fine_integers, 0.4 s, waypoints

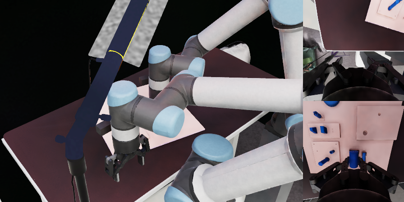R 354 140 59, 1 0 -100, -26 -97 0, 30. L 149 442 151, -1 -1 -100, 0 -100 1, 85. Camera -401 825 925, 60 -52 -61, -66 -76 -1
35415,14049,5873,-31127,4042,-82,3049,14919,44159,15052,31297,77,-124,8489

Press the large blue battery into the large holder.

35334,13938,5493,-31146,4015,-57,3,14899,44154,15037,31298,83,-125,8489
